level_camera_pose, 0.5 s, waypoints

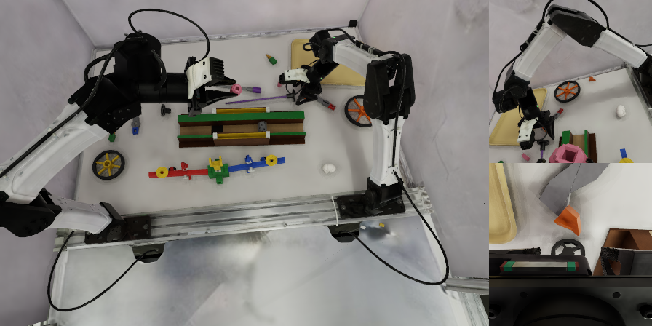R 182 846 596, -43 90 -4, 8 -1 -100, 77. L -35 474 345, 94 30 18, 8 31 -95, 23. Camera 885, -1 93 36, 100 2 0
R545711399457590496508499400077 L491619336594530518508531405023

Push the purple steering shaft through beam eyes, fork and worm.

R543715400457590497508500400077 L491618336594530518508531405018
